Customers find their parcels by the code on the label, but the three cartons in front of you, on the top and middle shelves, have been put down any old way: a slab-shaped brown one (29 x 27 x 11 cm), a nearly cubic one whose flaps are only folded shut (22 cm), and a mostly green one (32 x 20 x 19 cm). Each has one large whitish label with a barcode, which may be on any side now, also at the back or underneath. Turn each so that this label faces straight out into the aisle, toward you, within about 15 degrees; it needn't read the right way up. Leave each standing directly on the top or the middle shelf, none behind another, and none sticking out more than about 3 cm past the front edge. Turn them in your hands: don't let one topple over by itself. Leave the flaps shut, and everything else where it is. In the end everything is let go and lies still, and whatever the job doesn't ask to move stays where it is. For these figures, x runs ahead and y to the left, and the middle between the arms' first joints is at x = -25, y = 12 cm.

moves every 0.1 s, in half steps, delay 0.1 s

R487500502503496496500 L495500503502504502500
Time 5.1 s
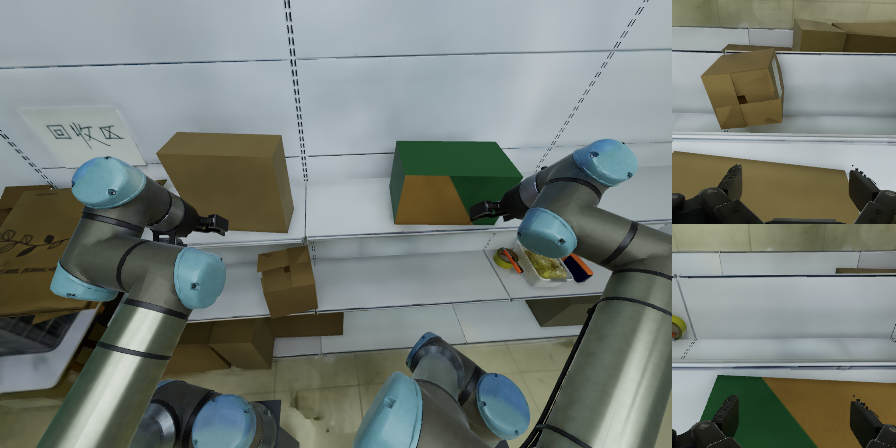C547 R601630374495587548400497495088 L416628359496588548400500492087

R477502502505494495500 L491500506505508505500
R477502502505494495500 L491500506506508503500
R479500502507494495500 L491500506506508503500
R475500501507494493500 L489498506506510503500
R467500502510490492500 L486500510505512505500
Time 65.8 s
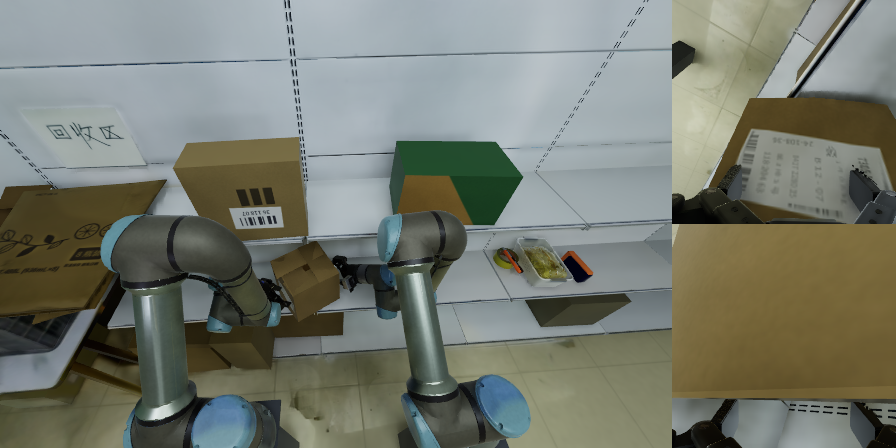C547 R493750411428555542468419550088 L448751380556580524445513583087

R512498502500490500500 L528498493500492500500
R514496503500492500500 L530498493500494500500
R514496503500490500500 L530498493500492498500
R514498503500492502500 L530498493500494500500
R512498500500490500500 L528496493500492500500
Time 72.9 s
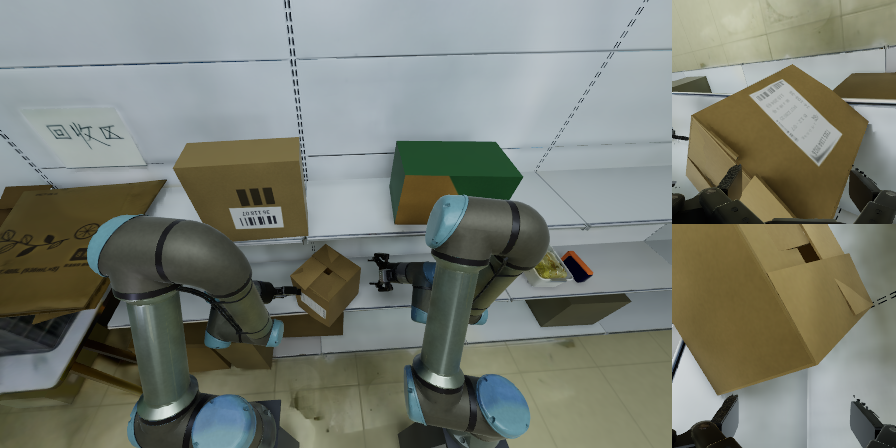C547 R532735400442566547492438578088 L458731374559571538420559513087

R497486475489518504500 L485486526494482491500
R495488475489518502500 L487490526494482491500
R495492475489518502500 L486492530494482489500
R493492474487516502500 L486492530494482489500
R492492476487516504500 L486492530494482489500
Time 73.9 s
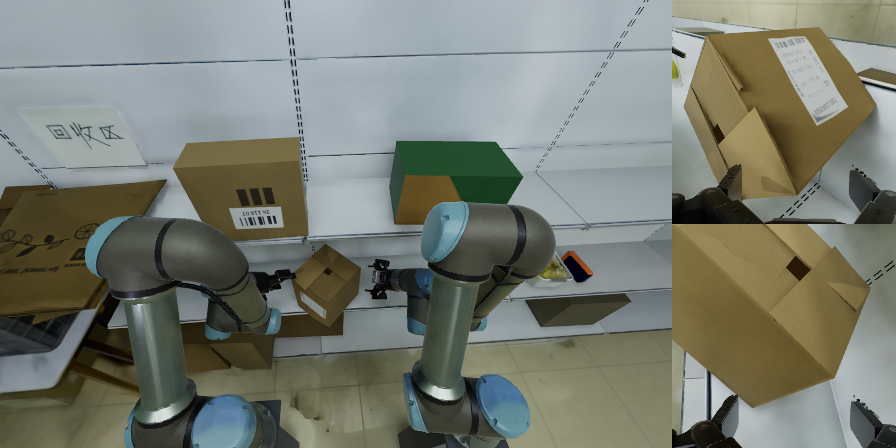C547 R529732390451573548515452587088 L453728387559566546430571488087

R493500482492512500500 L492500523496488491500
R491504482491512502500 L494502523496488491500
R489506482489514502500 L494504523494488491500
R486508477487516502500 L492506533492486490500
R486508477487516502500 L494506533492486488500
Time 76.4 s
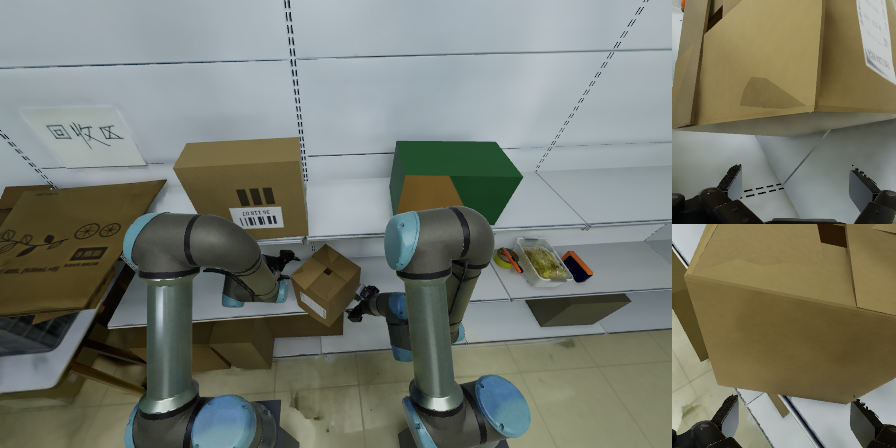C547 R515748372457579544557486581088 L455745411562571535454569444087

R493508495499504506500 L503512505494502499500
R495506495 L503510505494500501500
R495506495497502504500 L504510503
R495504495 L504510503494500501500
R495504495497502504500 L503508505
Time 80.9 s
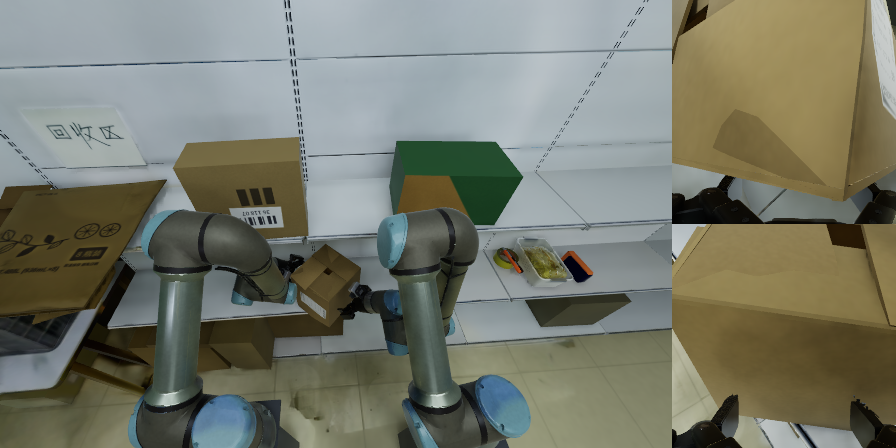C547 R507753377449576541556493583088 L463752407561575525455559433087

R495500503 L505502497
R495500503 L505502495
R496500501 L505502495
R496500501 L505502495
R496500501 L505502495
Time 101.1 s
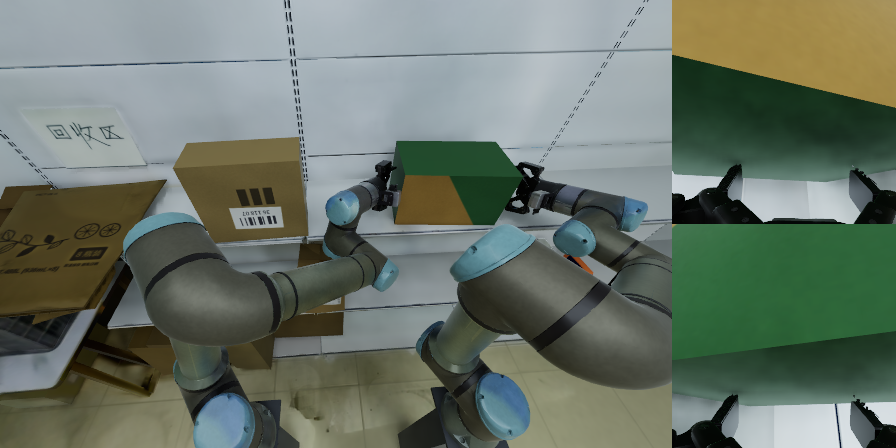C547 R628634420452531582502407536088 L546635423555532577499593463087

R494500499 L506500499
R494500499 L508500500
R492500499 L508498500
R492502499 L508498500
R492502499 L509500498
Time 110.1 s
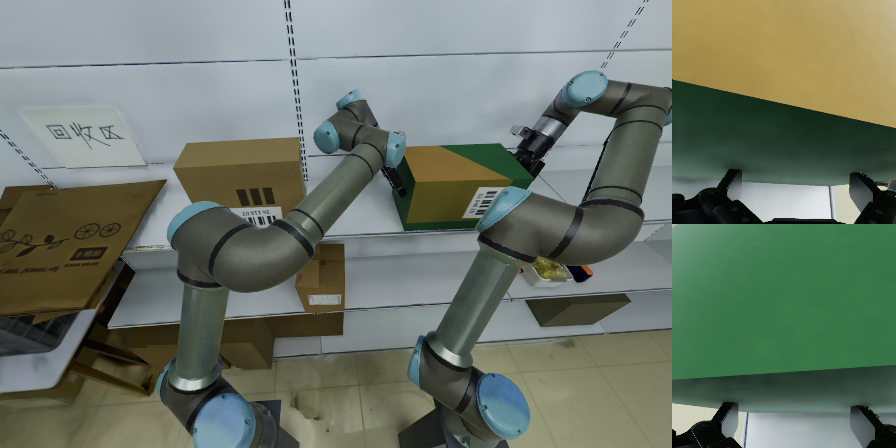C547 R630636413452581466494536593088 L549637408554579471506462408087

R522500494 L478492496499502504500
R518498489500498498500 L483484495499502508500
R524494482 L477478494500504510500
R524492480 L477480494500502510500
R526490479 L477478494500504508500
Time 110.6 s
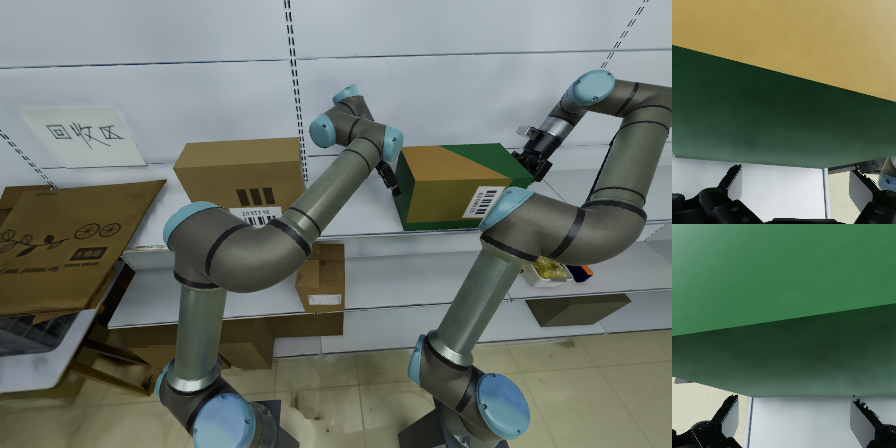C547 R635636411453581466493535593088 L544634407549582470506462408087

R524490478 L477478494500504508500
R527490477 L477478494500504508500
R517492483 L482484497501502506500
R516490481 L485486495500498502500
R516490481 L485486495
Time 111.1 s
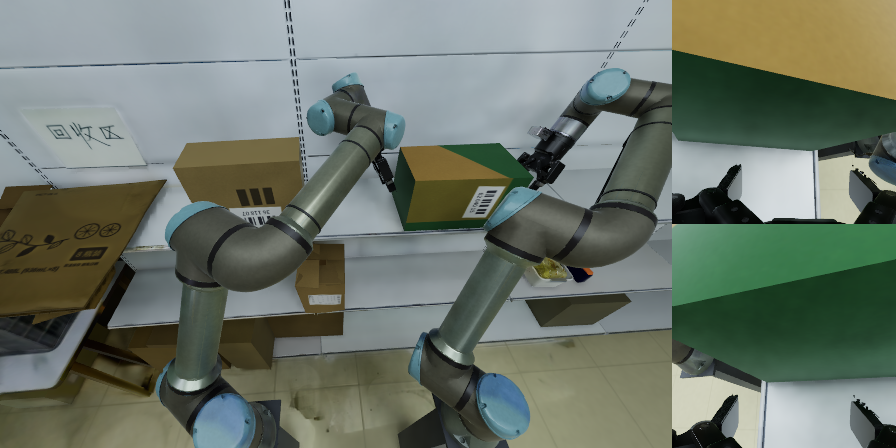C547 R640635408453581466493535593088 L540630406545584469506463407087

R519488475 L481480492501496496500
R516488479 L483480493
R514488480 L485482493501498496500
R514490482 L489484496500498498500
R513490484 L487486495500498498500
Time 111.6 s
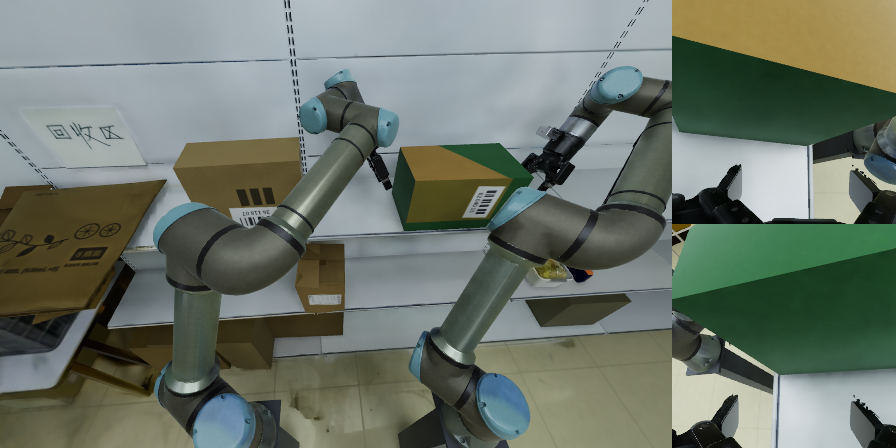C547 R643633404453581466493535593088 L537627404547583470507463408087

R511490484 L489486496500496498500
R511492486500500502500 L491488496
R509492487 L493488497501498496500
R508492489 L494490497
R506496491 L494490497501500496500
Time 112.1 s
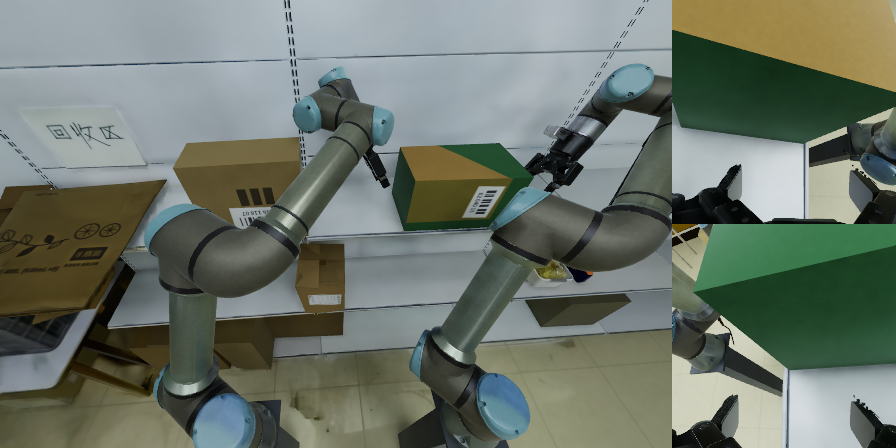C547 R645631401452581466493535593088 L535625404549582471508463408087

R508496489 L496490497
R506496491 L496490497501500496500
R506494491 L498492500
R503492493 L496492499
R504494491 L496494499500500498500
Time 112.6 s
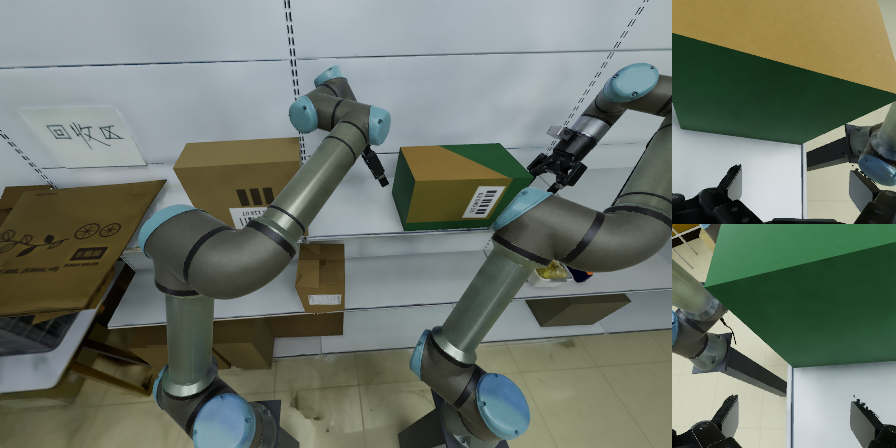C547 R647630400452581466493535593088 L534623403551581471507463407087

R503494493 L496494499
R503496493 L498492498
R503494493 L498492498500500498500
R503496493 L498494498
R503494493 L498494500499500496500
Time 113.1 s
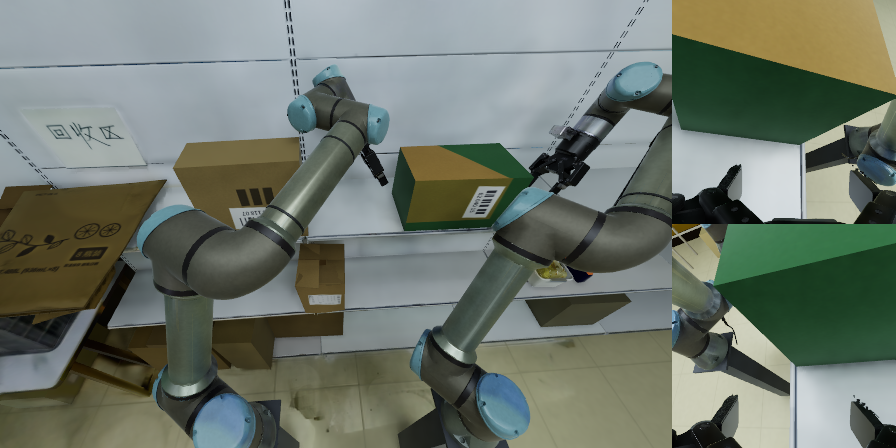C547 R647630399452581466493535593088 L534622403552580471507463408087

R503496493498500500500 L498494500
R503494493 L498494500
R503496493 L498496498
R505498495 L498494500
R505498495 L496494499500500498500
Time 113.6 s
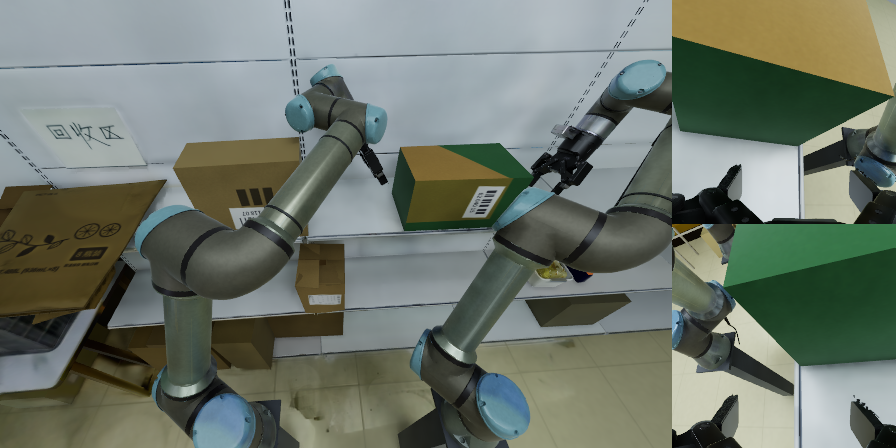C547 R648629398452581465493536593088 L533622403553580471506462408087

R503498494 L498494500
R503500496
hold
hold
hold
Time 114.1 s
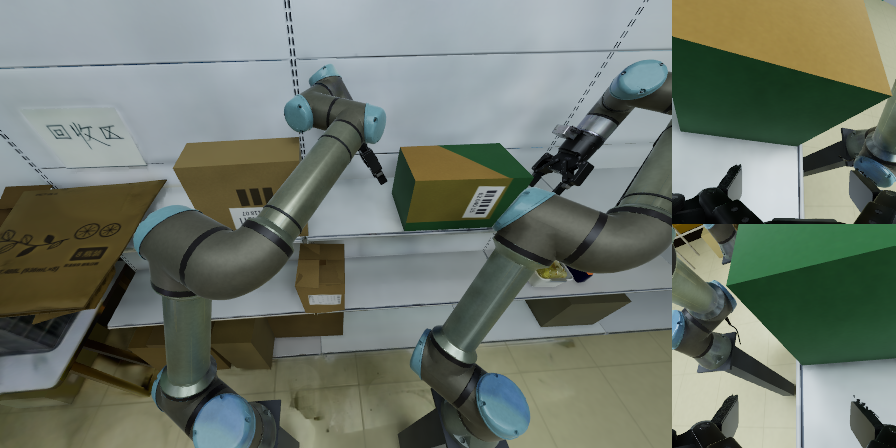C547 R648629397452580465493536593088 L533621403554579471506462408087

hold
hold
hold
hold
hold
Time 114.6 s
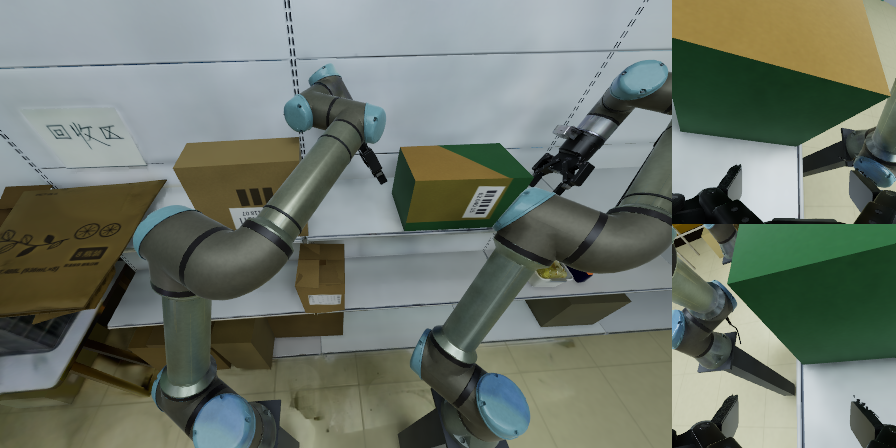C547 R648629397452580465493536593088 L533621403554579471506462408087

hold
hold
hold
hold
hold
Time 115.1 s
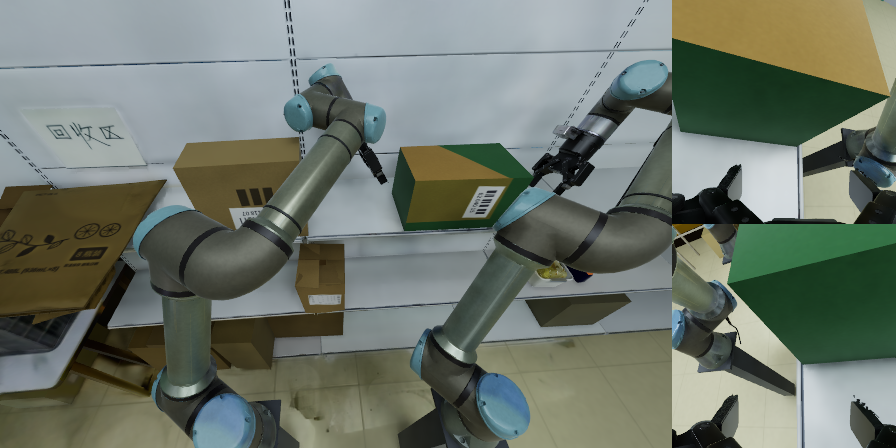C547 R648629397452580465493536593088 L533621403554579471506462408087

done
